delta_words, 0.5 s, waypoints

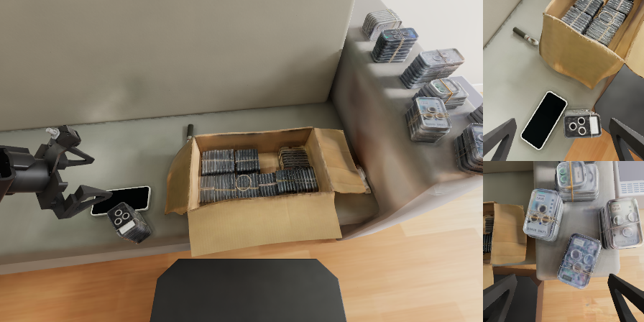R 478 275 237, -4 88 48, 100 1 6, 99. L -304 406 199, 44 82 37, 62 2 -79, 99. Base. Camera 644, 0 86 51, 100 0 0

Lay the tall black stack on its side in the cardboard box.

R left 19 down 6 away 30 tipnear 3 cw 1 tipright 1 close 6 L left 14 down 56 near 39 tipaway 6 tipright 9 B500500499
